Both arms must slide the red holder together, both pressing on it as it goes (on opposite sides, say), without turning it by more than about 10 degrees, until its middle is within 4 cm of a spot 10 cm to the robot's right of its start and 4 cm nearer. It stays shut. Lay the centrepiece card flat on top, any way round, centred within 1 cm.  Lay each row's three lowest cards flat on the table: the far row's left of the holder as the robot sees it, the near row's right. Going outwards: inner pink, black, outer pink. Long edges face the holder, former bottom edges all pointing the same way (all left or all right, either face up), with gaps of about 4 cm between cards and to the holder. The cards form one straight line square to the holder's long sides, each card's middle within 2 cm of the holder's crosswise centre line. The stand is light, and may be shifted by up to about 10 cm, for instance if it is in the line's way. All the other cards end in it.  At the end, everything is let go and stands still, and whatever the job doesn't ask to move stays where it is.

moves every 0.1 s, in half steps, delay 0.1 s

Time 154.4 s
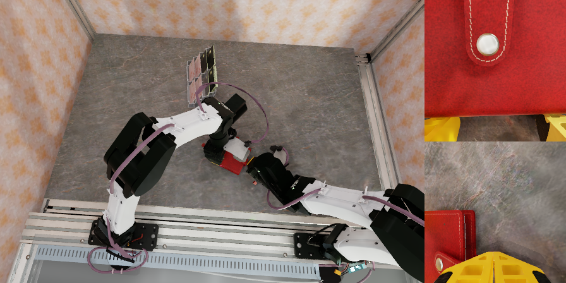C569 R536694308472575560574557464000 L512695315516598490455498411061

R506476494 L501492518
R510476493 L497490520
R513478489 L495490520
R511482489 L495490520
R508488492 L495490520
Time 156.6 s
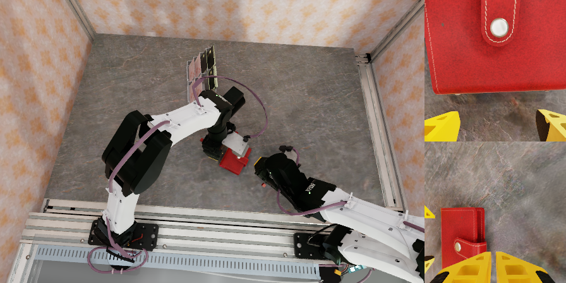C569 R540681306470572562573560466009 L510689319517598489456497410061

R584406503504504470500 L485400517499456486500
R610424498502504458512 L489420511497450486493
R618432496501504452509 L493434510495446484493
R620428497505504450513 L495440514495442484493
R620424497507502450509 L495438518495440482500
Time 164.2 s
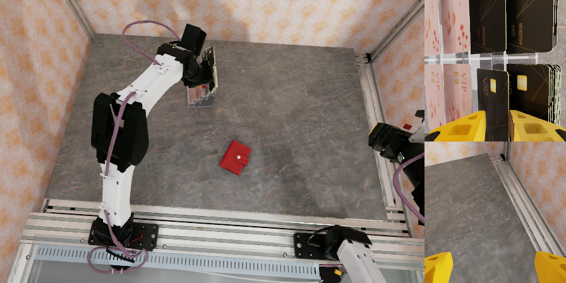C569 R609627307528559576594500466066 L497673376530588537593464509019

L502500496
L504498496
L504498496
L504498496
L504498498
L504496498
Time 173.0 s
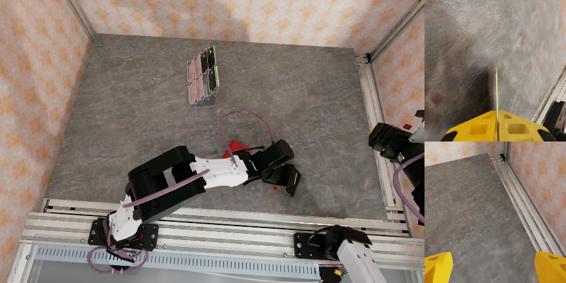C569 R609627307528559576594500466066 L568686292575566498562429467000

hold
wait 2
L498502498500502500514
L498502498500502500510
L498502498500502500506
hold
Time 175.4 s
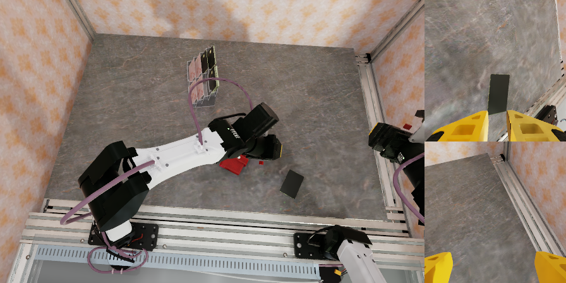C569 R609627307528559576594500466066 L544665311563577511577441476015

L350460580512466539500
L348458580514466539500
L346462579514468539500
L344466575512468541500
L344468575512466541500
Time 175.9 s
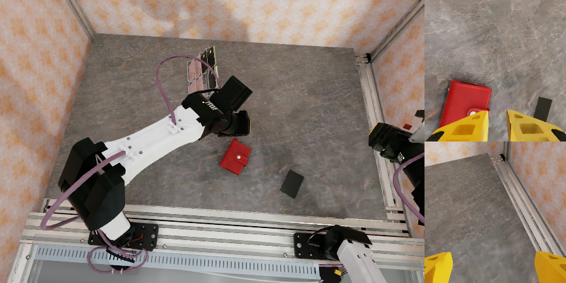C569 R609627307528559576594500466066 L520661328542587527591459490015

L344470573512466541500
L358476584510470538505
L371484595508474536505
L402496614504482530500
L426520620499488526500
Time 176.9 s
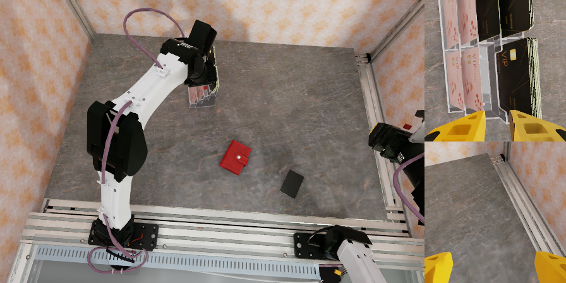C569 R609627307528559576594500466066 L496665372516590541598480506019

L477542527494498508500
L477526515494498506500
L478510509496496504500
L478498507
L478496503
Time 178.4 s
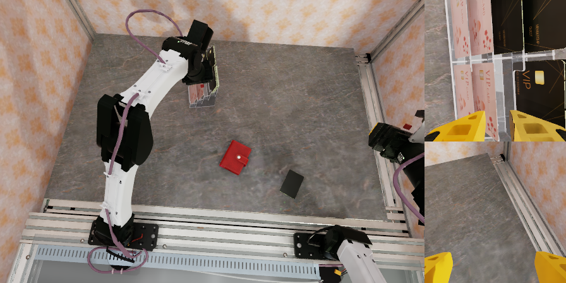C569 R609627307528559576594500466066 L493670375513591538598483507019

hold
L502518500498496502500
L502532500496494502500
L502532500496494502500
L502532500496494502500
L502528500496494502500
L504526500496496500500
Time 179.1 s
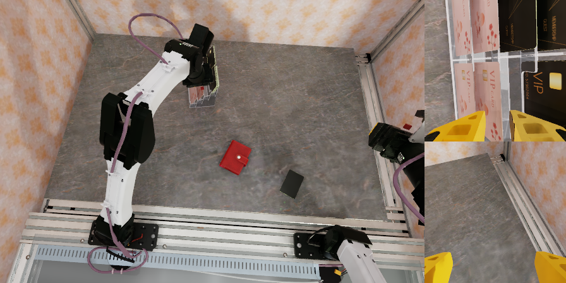C569 R609627307528559576594500466066 L492675375511593536599485509019

L504522500
L504518500498496500500
L504514502
L504518502498496500500
L504518502
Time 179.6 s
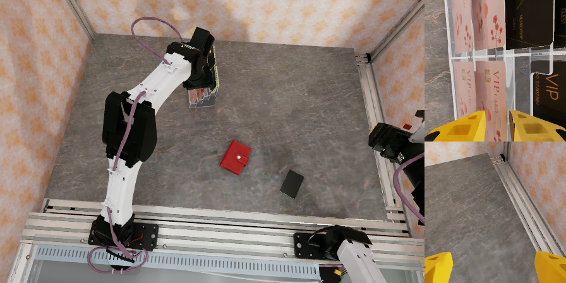C569 R609627307528559576594500466066 L492679375509594533599487510019

L502514502
L500508502
hold
hold
hold
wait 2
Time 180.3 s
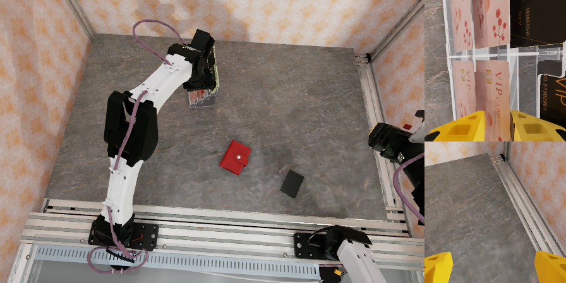C569 R609627307528559576594500466066 L492681375509594532599487510019

hold
L502496502
L502494502
L502494500
L502494500
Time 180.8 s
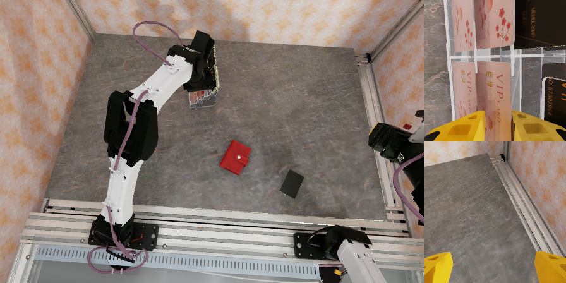C569 R609627307528559576594500466066 L492682375509594533598487512019

L502494500
L502494500
L502496498
L498488500
L496482500
L490478499502500500494
L486474499502500498494
L480474497502500500493
L476472497
L478472499502500498495
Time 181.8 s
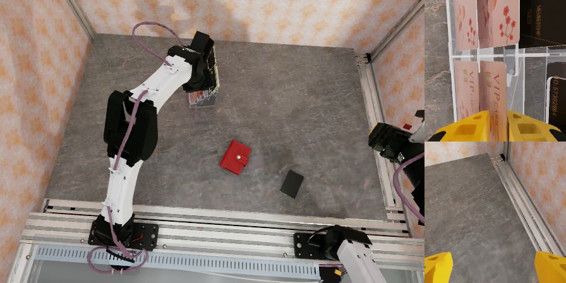C569 R609627307528559576594500466066 L491682374508594532598487512011

L482474499
L490472501502502498491
L496472500502504498494
L498468500
L498466500504504498500
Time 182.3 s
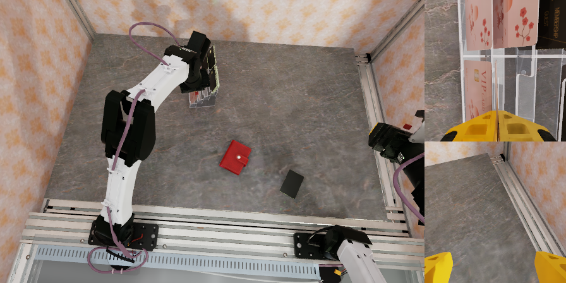C569 R609627307528559576594500466066 L489682374507594532598488514001

L496452500506504496500
L494438500510504495500
L490410499516504493500
L486386499520504491500
L488402501516504493500
L490432503512504495500
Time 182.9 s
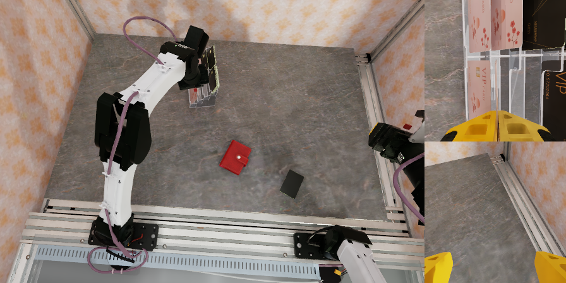C569 R609627307528559576594500466066 L488671375510592539598484513001

L494466498504504498500
L496480498
L496480498
L496480498
L496480498
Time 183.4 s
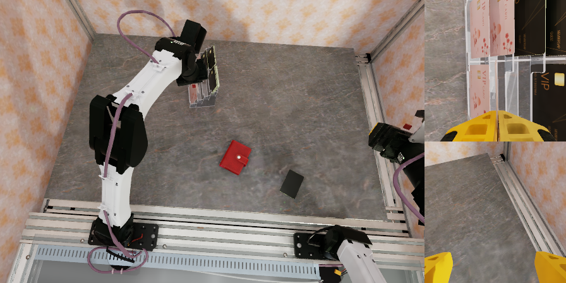C569 R609627307528559576594500466066 L488669375510591540598484512001

L496480498
L500480498
L502480500
L504482502
L504488504
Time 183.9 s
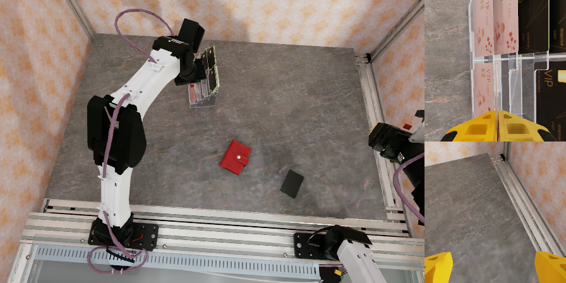C569 R609627307528559576594500466066 L487667374510591540598484511000

L502496502
L502500502
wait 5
L501500474500504496500
L501496446498510492500
L503492406495516486500
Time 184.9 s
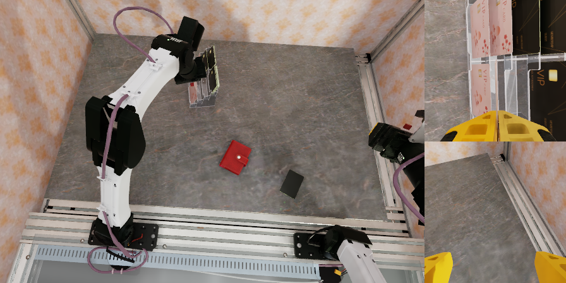C569 R609627307528559576594500466066 L486666371512591538598483510000

L510484389497522482500
L528488382499528478500
L548496381499532474500
L572512386497532474500
L596524389494534472500
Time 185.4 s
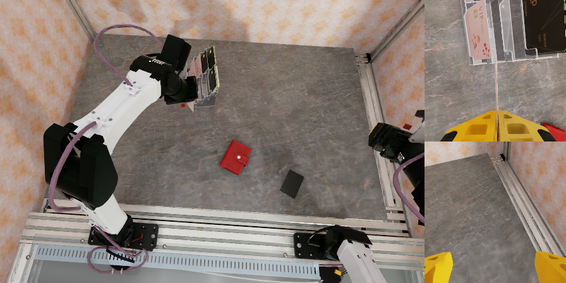C569 R609627307528559576594500466066 L487661347528590533596471499000

L615536400492534472500
L621542409493530474500
L624542417493526474500
L624540419492524472500
L624540421492524472500
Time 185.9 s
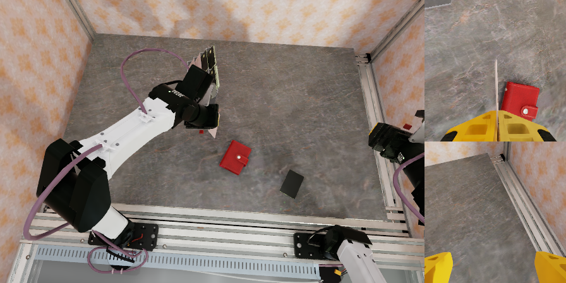C569 R609627307528559576594500466066 L508666328545587521589459480000

L622540423492522472500
L624546421491522474500
L624556419489522477500
L622568417487522479500
L617574413485522479500
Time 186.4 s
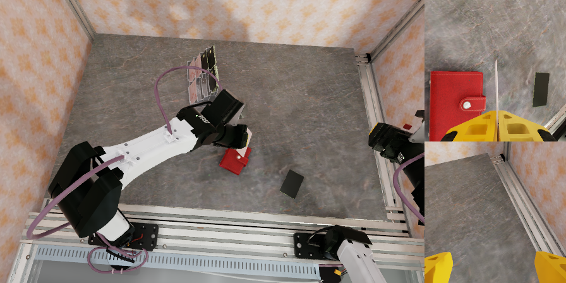C569 R609627307528559576594500466066 L531669313561579510577445467000

L598586427487518483500
L583594437489516485500
L552598459491510490500
L531598474492506492500
L515574481494502496500
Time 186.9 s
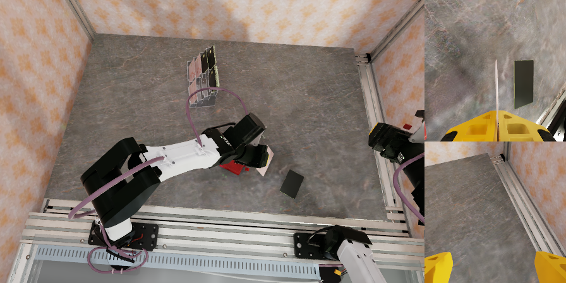C569 R609627307528559576594500466066 L545680304567574501569438463000

L511554483496502496500
L507540484
L505540482
L501544478494502502500
L499544478492502502500
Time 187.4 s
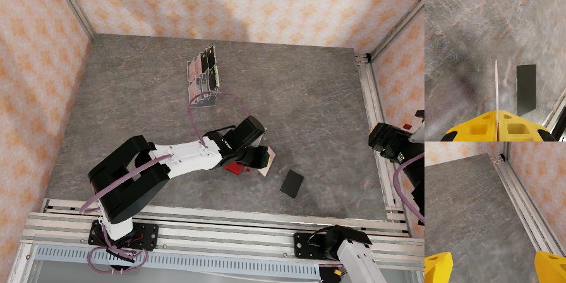C569 R609627307528559576594500466066 L546682305569572502567436462000

L499542478492502504500
L501526484
L504508494
L504498500
hold
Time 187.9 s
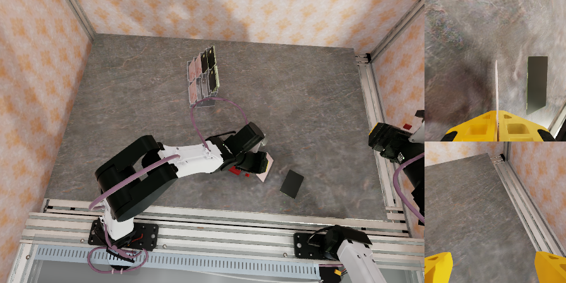C569 R609627307528559576594500466066 L546687302568573499568436464000

hold
hold
hold
L498500500500500500514
L498500500500500500510
L498500500500500500507
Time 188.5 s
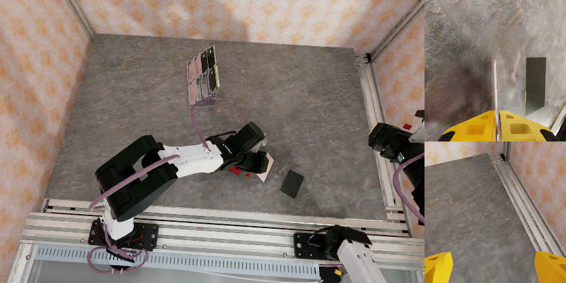C569 R609627307528559576594500466066 L546687302568573499568436464011

hold
hold
hold
L494496502500500500505
L488490505500500500505
L479476513
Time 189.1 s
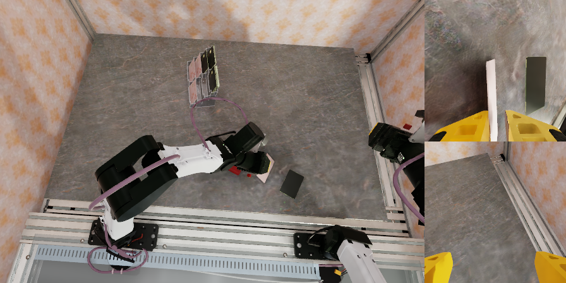C569 R609627307528559576594500466066 L546687302568573499568436464015

L471460518
L469430518
L473402516
L471372520506498502500
L468354530508494504500
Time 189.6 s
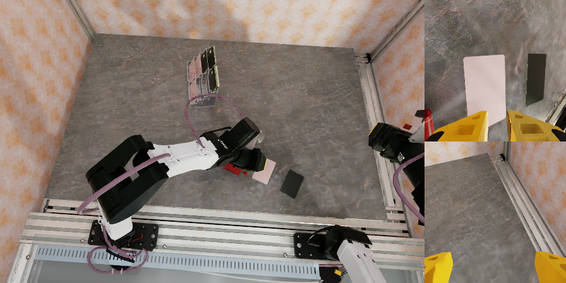C569 R609627307528559576594500466066 L542681303567574498569437466015

L437372554511482513500
L404402571513472525500
L378438579514464537500
L368454581514460543500
L366456581514460545500
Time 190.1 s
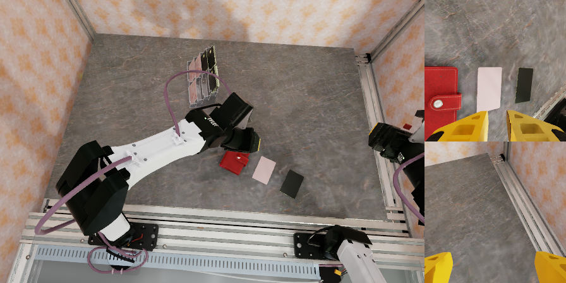C569 R609627307528559576594500466066 L529666315558581511580446475015

L366450583518460545500
L366448583520460543500
L364448582520460543500
L362452580518460545500
L360454582518460545500
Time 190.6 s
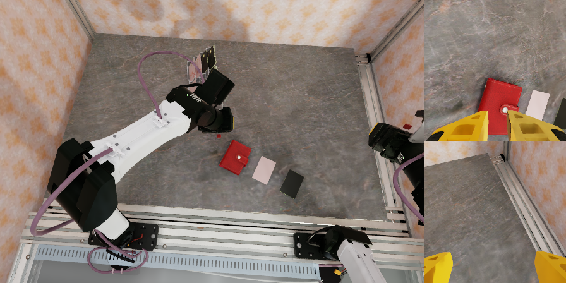C569 R609627307528559576594500466066 L508662331534590527594467494015

L371470597516464543505
L382492611514468541505
L411518625508478534500
L431532630504486528500
L453536621503494520500
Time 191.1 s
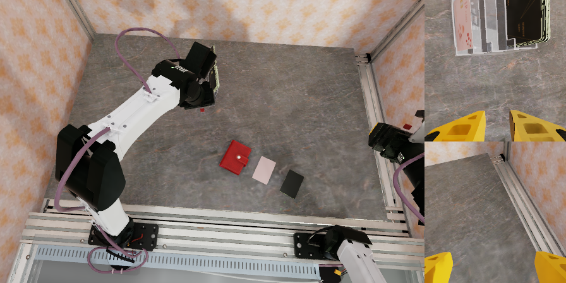C569 R609627307528559576594500466066 L493663354513592537598482510019

L464534610505498516500
L471534586505500514500
L476532573505500510500
L479526561506500508500
L481522557508500508500
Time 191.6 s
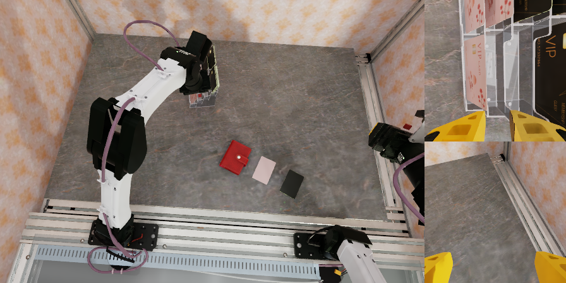C569 R609627307528559576594500466066 L490675369509593535598486511019

L482504545508500506500
L486490535508500506500
L485482527508498504500
L485478523508498504500
L483482521506498506500
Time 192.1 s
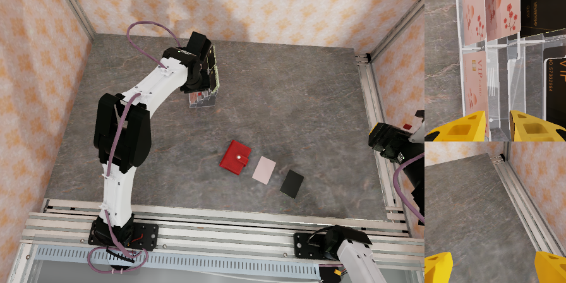C569 R609627307528559576594500466066 L490678372509593536599487510019

L483484519506498506500
L485486515504498506500
L484496507502498506500
L488502501
L492504496
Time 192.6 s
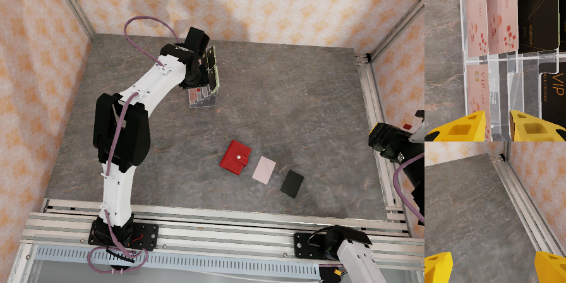C569 R609627307528559576594500466066 L488675375508592540599487510019

L496506496
L498506496
L498504496
L500504494
L500504494
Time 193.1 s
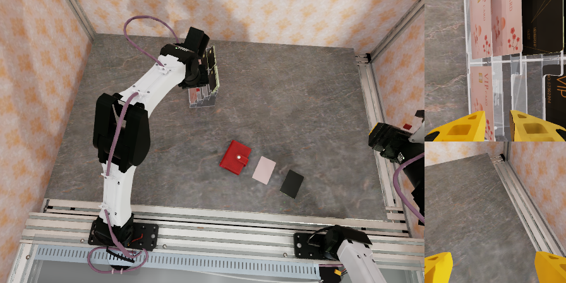C569 R609627307528559576594500466066 L488675375507592540599488511019

L500504496
L500504496
L500504496
L500504496
L500504496
L500504498
L500504498
L498520496494500500500
L496534496492500502500
L496534496492500502500
L496534496492500502500
L496526498494500502500
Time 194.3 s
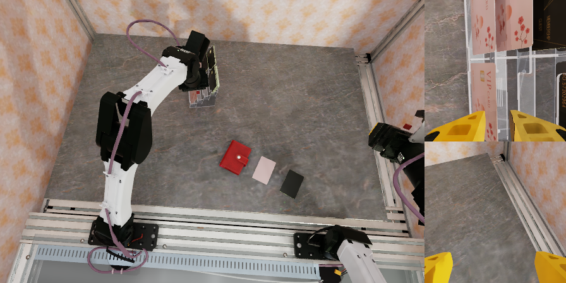C569 R609627307528559576594500466066 L488680374505593536599490511019

L496522500
L496518500496500500500
L496516500
L496516502496498500500
L496518502
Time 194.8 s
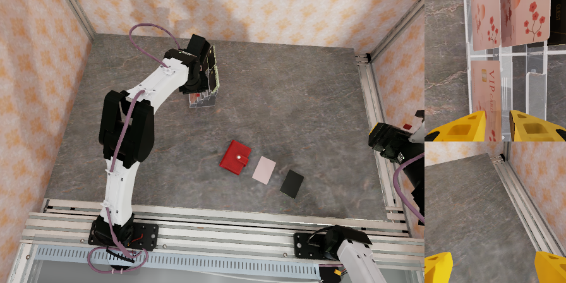C569 R609627307528559576594500466066 L487684374504594534599491511019

L496518502
L496510502498500500500
L496506502
L498504502
L498504502
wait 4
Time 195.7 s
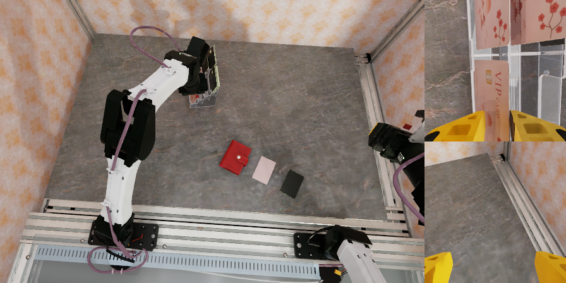C569 R609627307528559576594500466066 L486686374503595532599493512019

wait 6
L498496502
L496492502
L490488501502500498494
L486484501502500498494
L484484499500500498493
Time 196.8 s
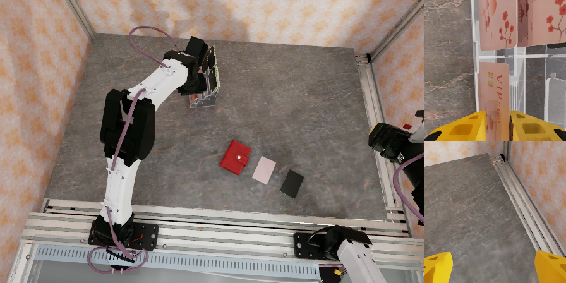C569 R609627307528559576594500466066 L485687374503595532599493512014

L486484497
L492484494500500498495
L496484492
L502484492502502498491
L502484492502502498494
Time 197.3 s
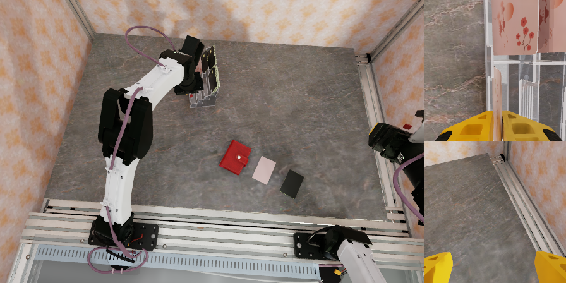C569 R609627307528559576594500466066 L482687375502595531599494513001

L502480492
L502478492
L502464492504500496500
L500450492506500496500
L498420492512502493500
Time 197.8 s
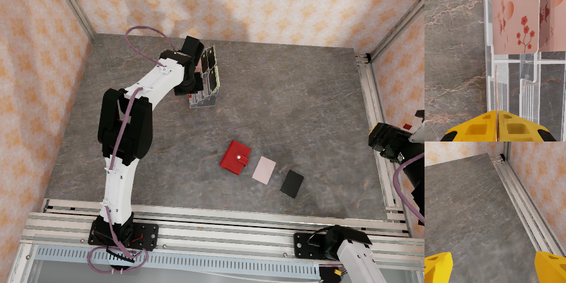C569 R609627307528559576594500466066 L482687374502595531599494512001

L494392494518502491500
L496396496518502491500
L498416500516500493500
L500448496510500495500
L502470494
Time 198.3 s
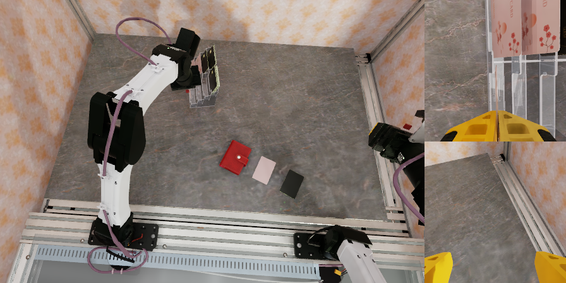C569 R609627307528559576594500466066 L481677374505593537599490512001

L502472494
L504466498506500498500
L504466500506500498500
L504470500
L502482498
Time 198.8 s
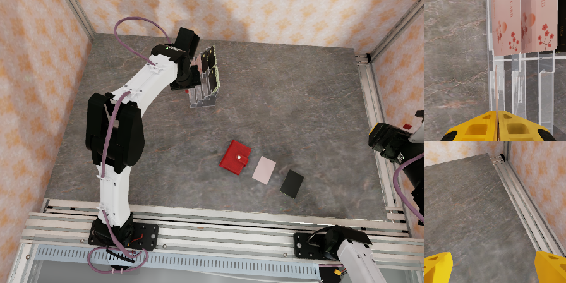C569 R609627307528559576594500466066 L481674374505592539599489511001

L502492498
hold
L502504498
L502504500
hold
